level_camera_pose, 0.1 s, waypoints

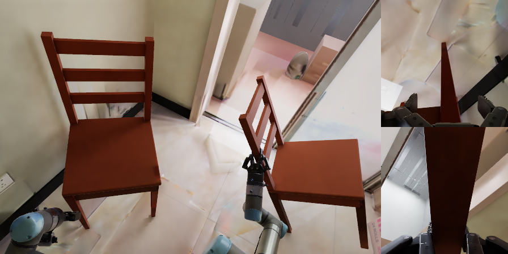R 476 862 667, 9 -39 92, -72 61 33, 37. L -364 1038 372, 0 88 47, -100 2 -4, 87. Camera 1447, 12 74 67, 99 -16 0
R619715417509461592428561533037 L409760343500588547400502496087

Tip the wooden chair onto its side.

R619716417509461592429563533000 L409760343500588547400502496088
